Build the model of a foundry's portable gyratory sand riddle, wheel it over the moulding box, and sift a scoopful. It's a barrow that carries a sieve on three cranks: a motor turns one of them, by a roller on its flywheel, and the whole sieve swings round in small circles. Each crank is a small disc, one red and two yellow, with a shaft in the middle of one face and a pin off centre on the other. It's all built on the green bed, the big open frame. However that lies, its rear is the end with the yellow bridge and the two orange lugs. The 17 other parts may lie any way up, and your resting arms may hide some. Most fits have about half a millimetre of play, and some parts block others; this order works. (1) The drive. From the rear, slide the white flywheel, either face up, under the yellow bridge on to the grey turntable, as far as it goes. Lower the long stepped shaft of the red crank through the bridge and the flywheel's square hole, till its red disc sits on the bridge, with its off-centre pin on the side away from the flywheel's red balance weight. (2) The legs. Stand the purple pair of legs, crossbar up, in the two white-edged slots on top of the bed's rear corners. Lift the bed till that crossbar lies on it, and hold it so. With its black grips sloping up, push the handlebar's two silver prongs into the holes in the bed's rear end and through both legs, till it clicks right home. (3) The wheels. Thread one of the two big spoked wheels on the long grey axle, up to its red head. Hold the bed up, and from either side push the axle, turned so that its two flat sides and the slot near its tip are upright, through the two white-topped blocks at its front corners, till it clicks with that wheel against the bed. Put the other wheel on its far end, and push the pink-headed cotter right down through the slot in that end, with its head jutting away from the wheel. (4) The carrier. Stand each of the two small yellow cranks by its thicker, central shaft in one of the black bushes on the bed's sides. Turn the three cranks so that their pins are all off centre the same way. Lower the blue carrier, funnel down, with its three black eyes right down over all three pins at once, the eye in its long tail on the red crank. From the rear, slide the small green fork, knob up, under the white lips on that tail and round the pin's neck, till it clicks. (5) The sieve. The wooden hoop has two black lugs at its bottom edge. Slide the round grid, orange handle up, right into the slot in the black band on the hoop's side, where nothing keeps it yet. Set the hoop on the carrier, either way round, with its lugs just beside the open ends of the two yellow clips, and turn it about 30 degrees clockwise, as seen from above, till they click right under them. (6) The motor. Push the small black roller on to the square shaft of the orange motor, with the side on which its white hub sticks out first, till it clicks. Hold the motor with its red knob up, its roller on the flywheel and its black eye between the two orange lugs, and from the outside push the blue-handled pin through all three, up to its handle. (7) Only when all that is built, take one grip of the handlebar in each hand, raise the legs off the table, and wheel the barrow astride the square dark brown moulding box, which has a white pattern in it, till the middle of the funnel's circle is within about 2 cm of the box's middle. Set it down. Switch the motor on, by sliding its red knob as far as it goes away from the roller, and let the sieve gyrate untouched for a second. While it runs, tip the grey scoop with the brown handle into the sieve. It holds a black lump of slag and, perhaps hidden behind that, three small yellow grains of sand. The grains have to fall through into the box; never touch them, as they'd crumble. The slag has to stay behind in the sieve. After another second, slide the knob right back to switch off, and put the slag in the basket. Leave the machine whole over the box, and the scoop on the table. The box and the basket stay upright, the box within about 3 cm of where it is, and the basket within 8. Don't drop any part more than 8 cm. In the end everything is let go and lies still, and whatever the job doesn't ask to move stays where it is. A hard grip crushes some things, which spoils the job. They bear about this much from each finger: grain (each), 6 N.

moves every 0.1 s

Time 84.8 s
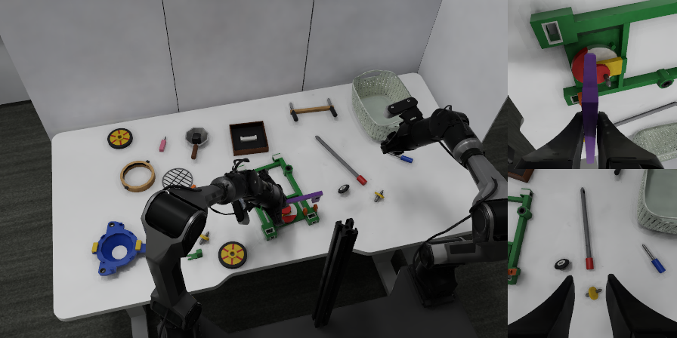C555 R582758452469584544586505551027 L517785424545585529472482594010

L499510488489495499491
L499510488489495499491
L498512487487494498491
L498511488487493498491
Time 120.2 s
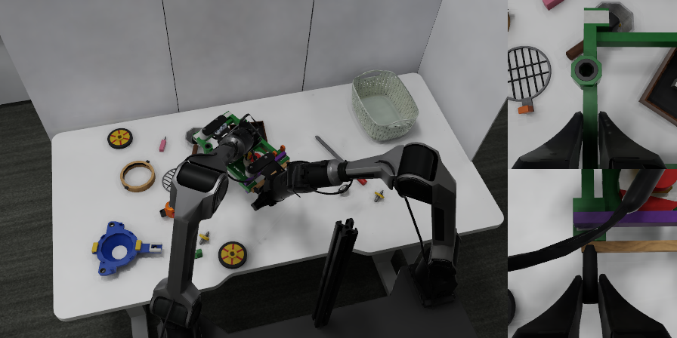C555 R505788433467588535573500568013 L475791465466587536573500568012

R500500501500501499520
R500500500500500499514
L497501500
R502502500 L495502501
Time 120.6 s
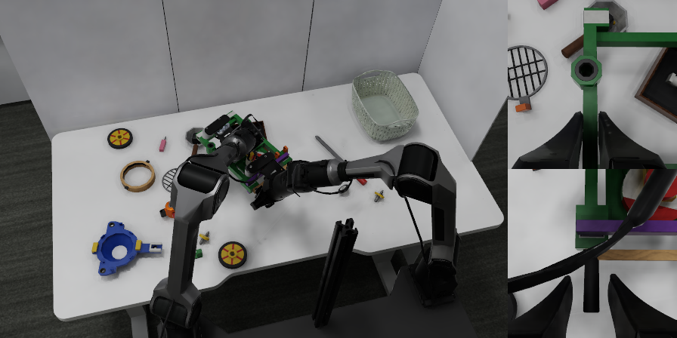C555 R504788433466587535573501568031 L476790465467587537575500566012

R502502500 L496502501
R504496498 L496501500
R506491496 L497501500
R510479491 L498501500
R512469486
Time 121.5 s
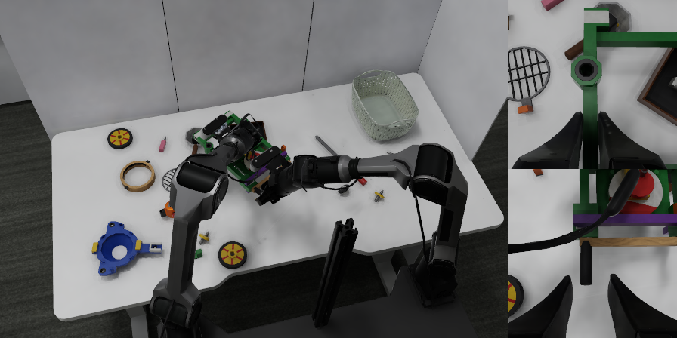C555 R508779431467587536574499568031 L475790465467587537574500567012

R502500495
R501499495
R501500496
R502501497
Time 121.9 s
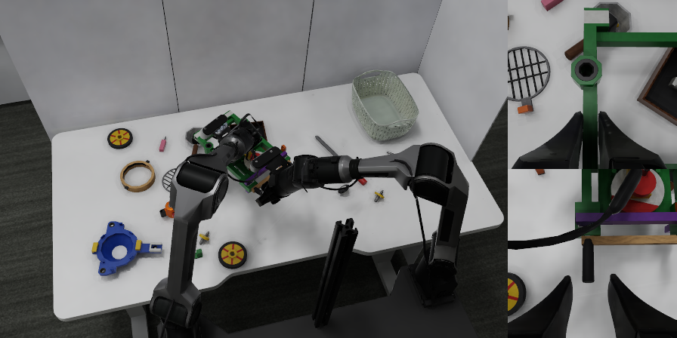C555 R508779430467587536573500568031 L475790465467587537574500567012

R502501498
R501501499
hold
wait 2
R514498506500503500500
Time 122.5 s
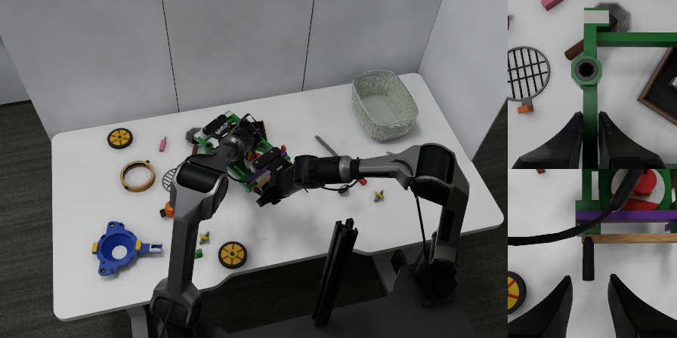C555 R508779430467588535573500568031 L475790465467587537574500567012

R528495512500507500500
R537493517501509500500
R529494516501508501500
R530494517501508501500
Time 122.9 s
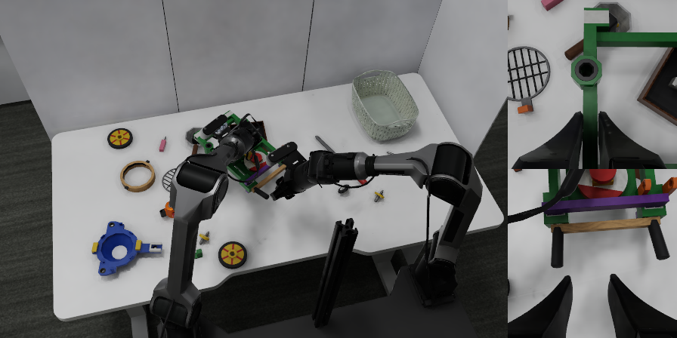C555 R517777432470588537578500563031 L475790465467587537574500567012

R533493518501508500500
R538491521502509501500
R529493517502507500500
R530493516501507500500 L510501491499504499490
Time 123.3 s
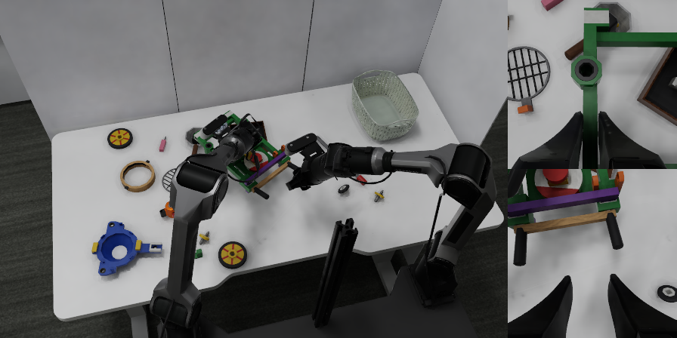C555 R528775437473587540583501555031 L475790465467587537574500567012

R533492518501507500500 L520501482497509499490
R539492520501508500500 L527500476496512498490
R530494515501506500500 L525497483498511497490
R530495514501506500500 L526495484499512497490
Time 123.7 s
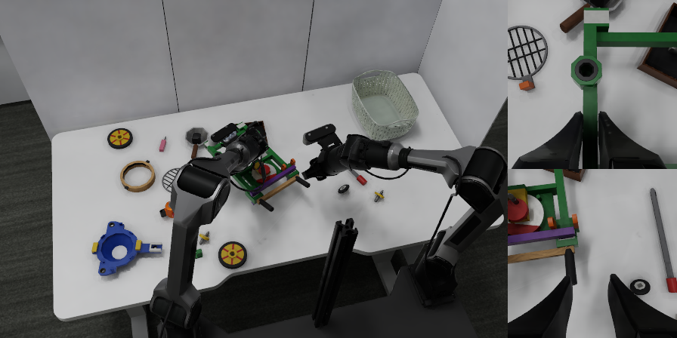C555 R539772443475587543587500549031 L481792457470589534579503561012

R534494516500507500500 L527495482499513497490
R539493518500509500500 L530497477497515497490
R530494514500507500500 L525497483498512497490
R530494513500507500500 L522501485498511498490
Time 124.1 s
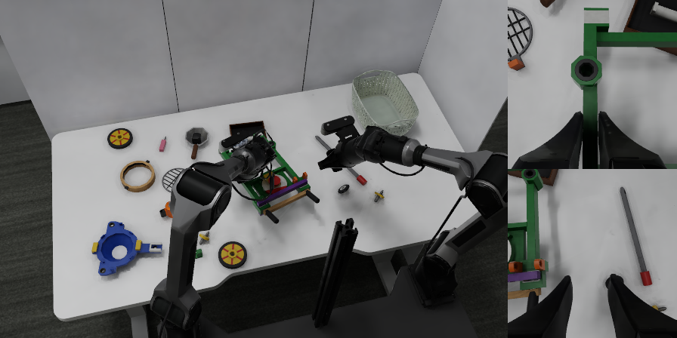C555 R550769448479586546591500541031 L489791450477591534587503549012

R534494515501507500500 L522505486499510498490
R539493518501508500500 L523508484498511498490
R530495514500506500500 L519506487499509497490
R528495512500506500500 L513511493500507497490
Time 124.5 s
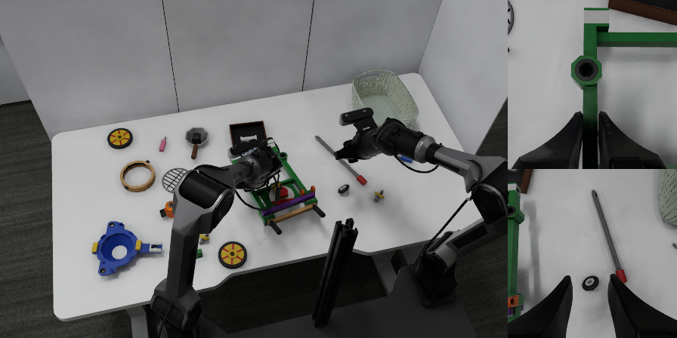C555 R560767452482586548594500535031 L494794445480592534591504541012

R527495512500506501500 L508514498501504498490
R527495512500506501500 L506517501501503498490
R523496510500505500500 L505517501
R518496508500504500500 L504515501
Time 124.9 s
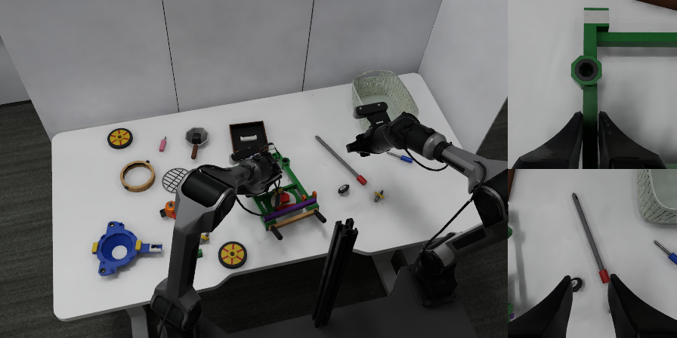C555 R569766456485586548596501528031 L496799444483593533592502540012

R515497507500504500500 L503513501
R511497506 L504509502
R506497505 L504508502
R503497504 L503509502
